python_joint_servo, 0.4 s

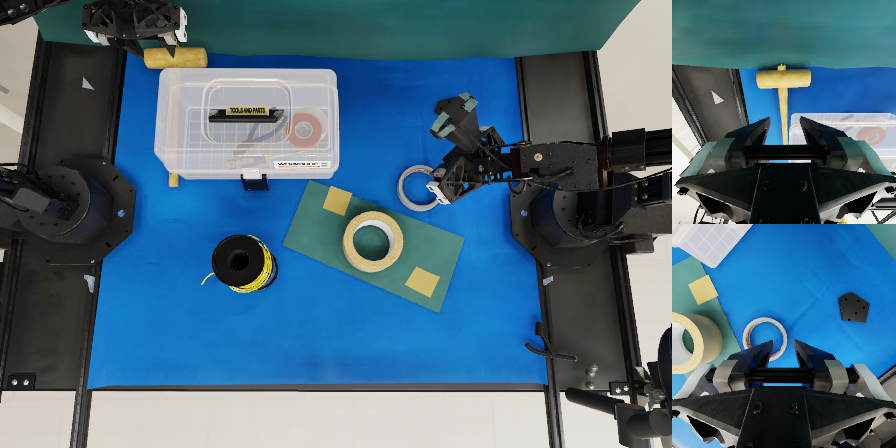R joints -9 -18 60 -28 28 55, 88 -218 58, 28 32 -90, 74 -67 -1, 34. L joints 59 -5 29 2 63 -34, 277 311 124, 8 0 -100, 3 -100 0, 50. Camera -175 10 793, 20 -4 -98, 0 -100 4
right.servo_j([-0.157, -0.311, 1.052, -0.484, 0.497, 0.965])
right.gripper.move(0.034)
left.servo_j([1.034, -0.092, 0.509, 0.040, 1.094, -0.588])
left.gripper.move(0.050)

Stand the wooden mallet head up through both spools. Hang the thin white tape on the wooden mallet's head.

left.servo_j([1.046, -0.028, 0.556, 0.042, 0.985, -0.583])
